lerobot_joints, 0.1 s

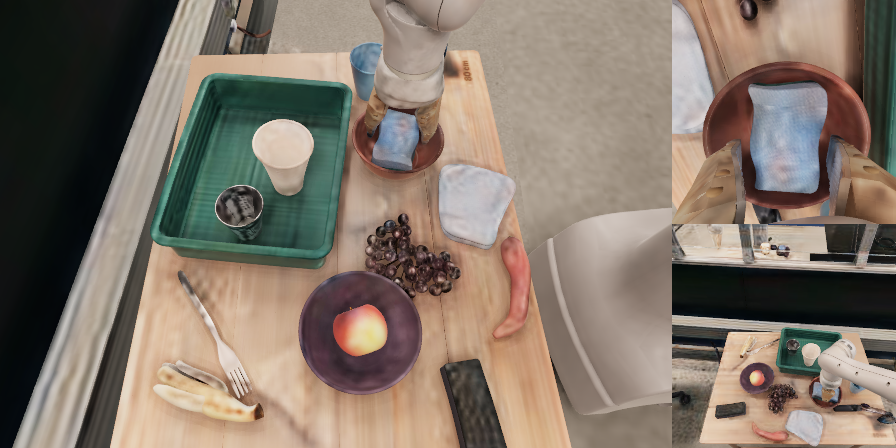R joints -32 51 60 87 -46 69 -33, 483 -231 64, 0 0 -100, 95 -32 0, 73. Camera 628 215 623, -4 -46 -89, -100 9 0
{"j1.pos": -31.7, "j2.pos": 51.3, "j3.pos": 59.7, "j4.pos": 86.6, "j5.pos": -46.4, "j6.pos": 69.0, "j7.pos": -33.1, "grip.pos": 50}

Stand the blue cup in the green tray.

{"j1.pos": -32.7, "j2.pos": 49.2, "j3.pos": 59.7, "j4.pos": 84.7, "j5.pos": -43.9, "j6.pos": 71.2, "j7.pos": -35.8, "grip.pos": 51}
